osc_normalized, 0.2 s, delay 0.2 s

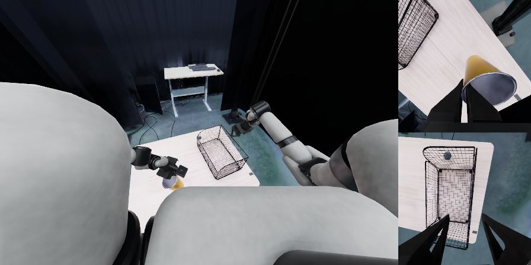R 549 -174 236, 25 26 -93, 49 -87 -12, 65. L 317 190 168, -1 -26 -96, -92 38 -10, 5. Base. Camera 64 60 749, 70 0 -72, 0 -100 0

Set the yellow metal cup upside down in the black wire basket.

[-0.040, 0.011, 0.111, 0.168, -0.002, 0.130, -1.00, 0.127, -0.107, 0.099, -0.325, -0.028, 0.038, 1.00, 0.000, 0.000, 0.000]
